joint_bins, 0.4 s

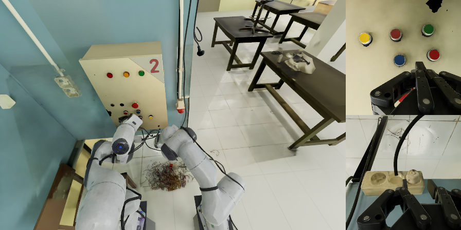R joints 37 65 -11 -97 44 190 -12, 674 -32 694, 51 0 -86, -1 100 -1, 43. L joints 14 -47 -24 -168 2 188 -12, 479 204 1244, 90 8 -43, -1 99 16, 1. Camera -123 -33 1890, 67 -3 -75, -8 -100 -3

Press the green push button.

128 128 128 128 128 128 128 124 116 145 152 122 128 132 135 0
